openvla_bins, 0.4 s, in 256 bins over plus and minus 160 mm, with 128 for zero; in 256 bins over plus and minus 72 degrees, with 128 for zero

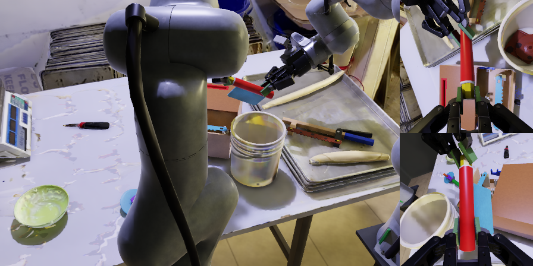R 203 -139 1330, -81 59 4, -24 -38 89, 27. L 86 -169 1287, 40 46 80, -11 89 -45, 22. Camera 966, -1 -77 -64

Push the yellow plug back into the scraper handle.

128 128 128 128 128 128 1 133 130 130 128 128 128 0
